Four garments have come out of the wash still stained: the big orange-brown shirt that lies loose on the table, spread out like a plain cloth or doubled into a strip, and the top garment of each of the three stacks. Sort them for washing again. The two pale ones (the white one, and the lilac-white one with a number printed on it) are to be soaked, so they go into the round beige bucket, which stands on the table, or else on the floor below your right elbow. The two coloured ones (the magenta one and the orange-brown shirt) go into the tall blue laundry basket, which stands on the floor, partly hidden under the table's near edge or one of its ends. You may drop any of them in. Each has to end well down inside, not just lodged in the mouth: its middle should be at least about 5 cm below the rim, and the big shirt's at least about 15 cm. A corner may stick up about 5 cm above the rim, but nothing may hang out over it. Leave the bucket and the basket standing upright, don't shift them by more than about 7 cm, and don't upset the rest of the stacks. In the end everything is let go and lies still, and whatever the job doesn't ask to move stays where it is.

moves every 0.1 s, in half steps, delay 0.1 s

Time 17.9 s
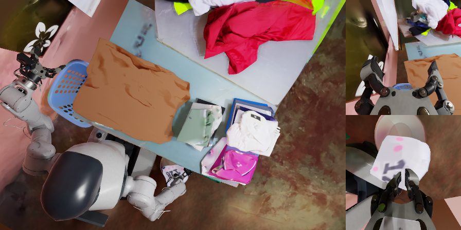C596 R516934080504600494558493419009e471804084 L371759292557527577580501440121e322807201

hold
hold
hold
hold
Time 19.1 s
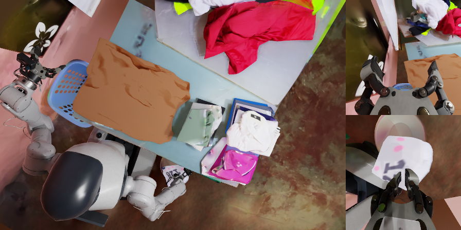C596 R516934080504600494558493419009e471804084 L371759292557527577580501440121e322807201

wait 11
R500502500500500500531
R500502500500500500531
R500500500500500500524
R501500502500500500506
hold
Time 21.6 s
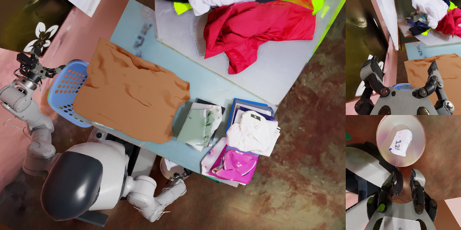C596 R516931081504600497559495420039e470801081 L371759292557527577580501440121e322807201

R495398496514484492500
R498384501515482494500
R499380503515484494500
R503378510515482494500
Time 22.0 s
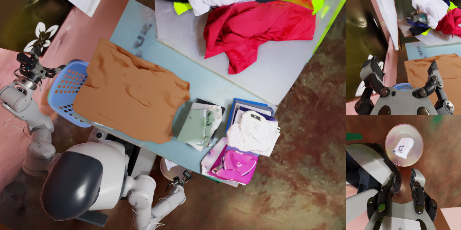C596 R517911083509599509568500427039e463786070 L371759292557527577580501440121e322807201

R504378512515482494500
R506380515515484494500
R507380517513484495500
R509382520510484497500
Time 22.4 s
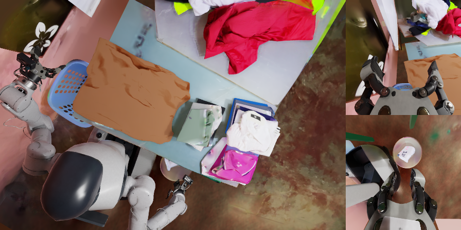C596 R518887088511597522577506436039e457768064 L371759292557527577580501440121e322807201

R510382522511486499500
R512382526511486499500
R513384525508488498500
R514386531506490499500
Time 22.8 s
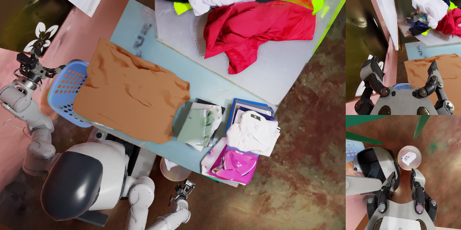C596 R521863094510594532583510445039e455752062 L371759292557527577580501440121e322807201

R515386533504490500500e511408508
R520388537504492500500e520406512
R523392538503492501500
R526398543503494501500
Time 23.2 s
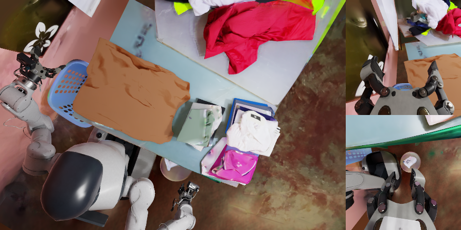C596 R525840102508592537585513449039e457736064 L371759292557527577580501440121e322807201

R530404547
R535412552499500498500
R539418554499502498500
R540424558501504497500
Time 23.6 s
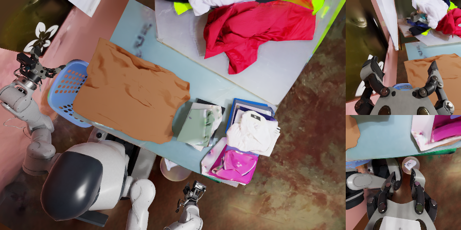C596 R531821113509591539585514449039e461722068 L371759292557527577580501440121e322807201

R544428560499506498500
R548436567498510496500
R552440570498510496500
R544454565499508498500
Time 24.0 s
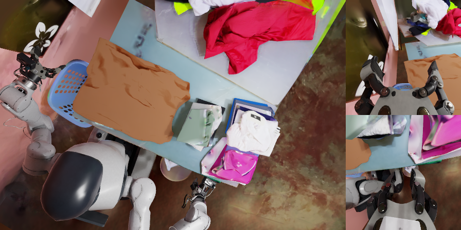C596 R541806126514591539581513442039e468712073 L371759292557527577580501440121e322807201

R541464555496510497500
R537470551496510497500
R538472552498510496500
R539474556498510496500
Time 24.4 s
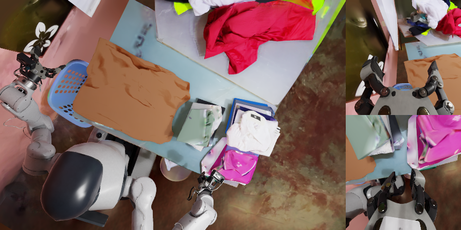C596 R550798138519591537576510435039e476708078 L371759292557527577580501440121e322807201

R538476557499510498500
R538480557499512498500
R540484558496512497500
R539484559496512497500
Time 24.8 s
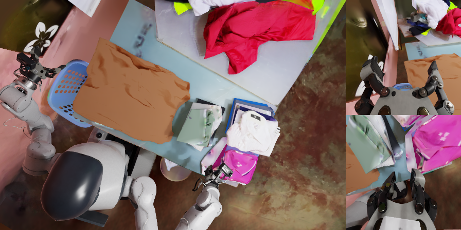C596 R559793148525591534569508428039e485706082 L371759292557527577580501440121e322807201

R540488560498512496500
R540490560500512496500
R540492560501512497500
R541494562499512498500
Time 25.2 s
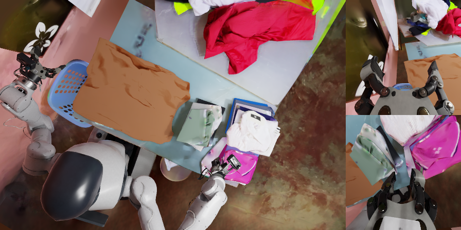C596 R568790160531590530561505421039e496705088 L371759292557527577580501440121e322807201

R542496564500512496500
R541498562500512496500
R540500560501514497500
R541502562502514495500e558526539
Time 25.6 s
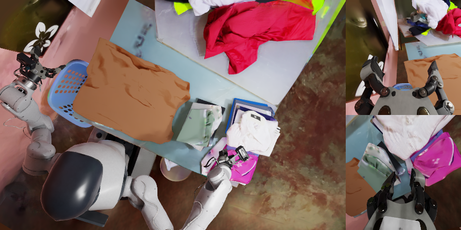C596 R577788171537589526552503415039e507707096 L371759292557527577580501440121e322807201

R541504562502512495500e556528540
R539508563502510495500
R541510562502512495500
R540512560502512495500
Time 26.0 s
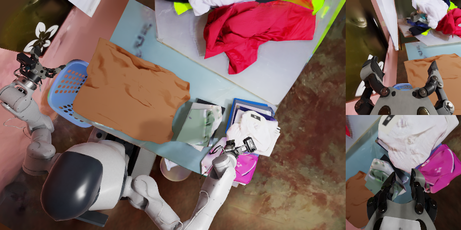C596 R586788183544587523543502410039e518711104 L371759292557527577580501440121e322807201

R539518556502512495500
R534524550502510495500
R526524540500508496500
R522520531501506497500
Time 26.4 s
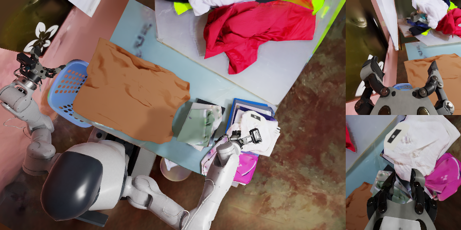C596 R593790194550584520536501407039e525717114 L371759292557527577580501440121e322807201

R516514521501504497500
R509518513e504496528
R506520511499502498500e501490527
R507518505
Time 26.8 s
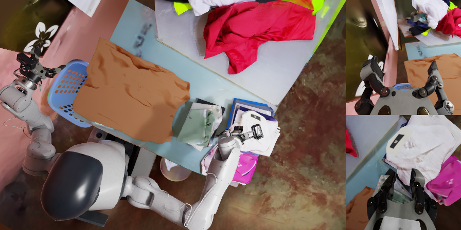C596 R596793198552583520533502406039e528718119 L371759292557527577580501440121e322807201

R506516506
R506514506500502500500
R504514507
R503516505e499492519
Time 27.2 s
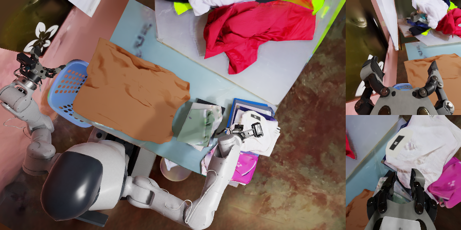C596 R598795200553583519532501405039e528718122 L371759292557527577580501440121e322807201

R502514504500502500500e497486520
R504506498
R502504499
hold
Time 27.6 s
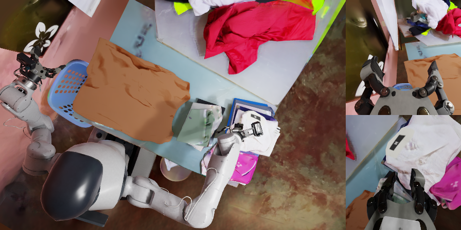C596 R598797200553583518531501405039e528717124 L371759292557527577580501440121e322807201

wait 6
R502504499
R503510501
R503512501
R503514501500502500500
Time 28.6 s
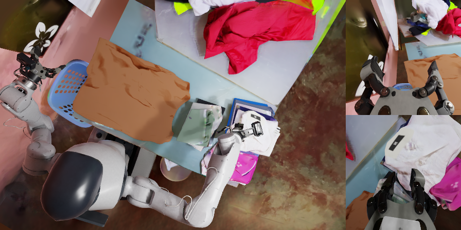C596 R599798200554582518531501405039e528717125 L371759292557527577580501440121e322807201

R503514501e498492517
R500516500e497490520
R505512497
R504514500498502501500
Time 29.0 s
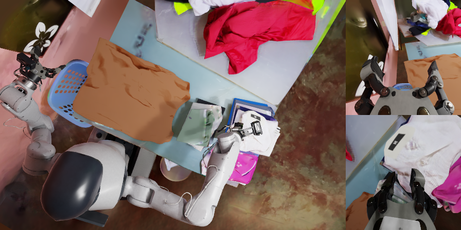C596 R599801201554582518530501405039e528717127 L371759292557527577580501440121e322807201

R503512501
R502514499
R501514497
R499516498e498494513
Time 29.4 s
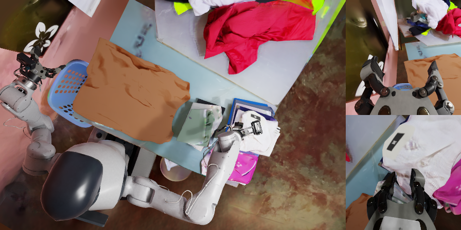C596 R600803201554583517530500405039e529718128 L371759292557527577580501440121e322807201

R498516501e497492515
R500514496
R501514497
R499516498
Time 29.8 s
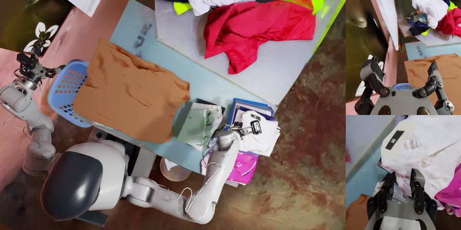C596 R600806201554582517530501404039e529717130 L371759292557527577580501440121e322807201

R497518499
R497518499
R496520497
R498520496
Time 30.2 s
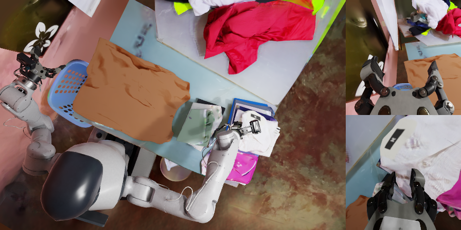C596 R600808201554582517530501405039e529718131 L371759292557527577580501440121e322807201

R498520496e499500512
R500500500500500500500
R500500500
hold
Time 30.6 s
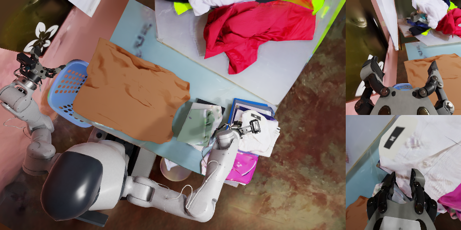C596 R600809202555582518530501405039e529718132 L371759292557527577580501440121e322807201

R497504499
R497504499501500502461
R497504499501500502461
R497504499501500502474
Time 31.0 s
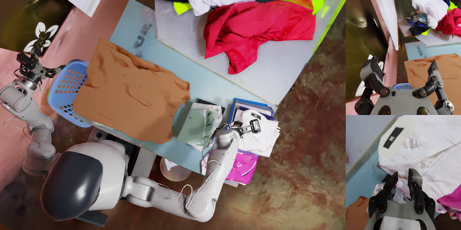C596 R601809202555582518530501405018e529718132 L371759292557527577580501440121e322807201

R498506496501502502491
R498506496501502502491
R498504496498500501491
R498502496
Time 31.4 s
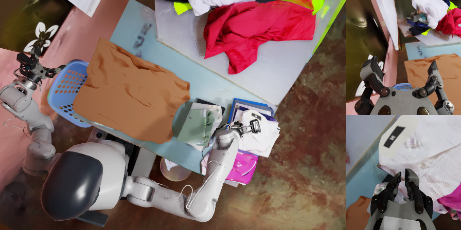C596 R601809202554582519530502405009e529718132 L371759292557527577580501440121e322807201

hold
hold
hold
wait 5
R500474500499504503491
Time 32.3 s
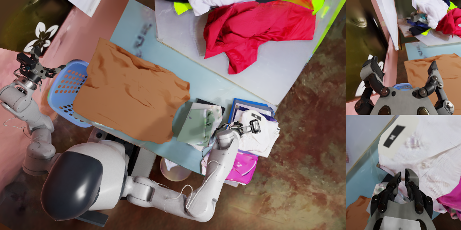C596 R600809202554582518530501405009e529718132 L371759292557527577580501440121e322807201

R497446499499506503491
R498404501499510503491
R496376502499512503491
R490364499500510500491
